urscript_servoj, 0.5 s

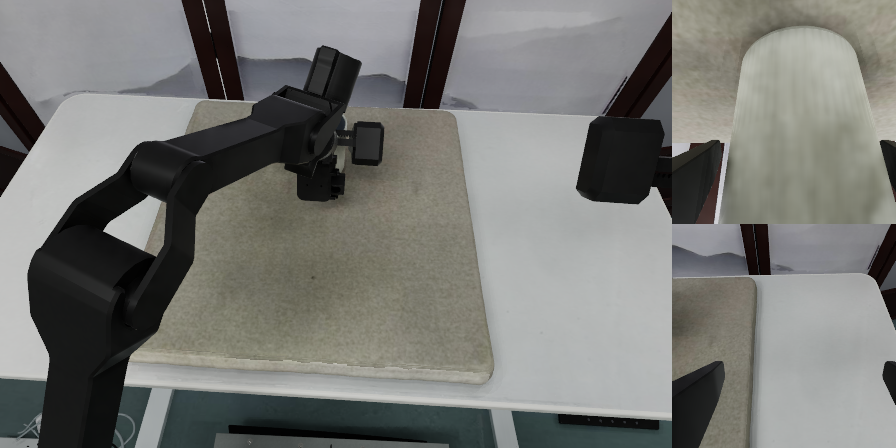R joints 0 69 75 -44 1 0, 354 -249 327, 79 -1 -62, -1 -100 1, 86. L joints -21 131 102 -20 -15 164, 569 78 107, 69 1 -72, -1 100 0, 85. Camera 51 16 609, 58 4 -81, 9 -100 1
servoj([0.0086, 1.2103, 1.3067, -0.7596, 0.0157, 0.0035]) # right
rq_move(0) # right
servoj([-0.3695, 2.2794, 1.7834, -0.3458, -0.2657, 2.8610]) # left
rq_move(2) # left

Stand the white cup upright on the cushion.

servoj([-0.4148, 2.0515, 1.6586, -0.4587, -0.2962, 2.8246]) # left
rq_move(0) # left
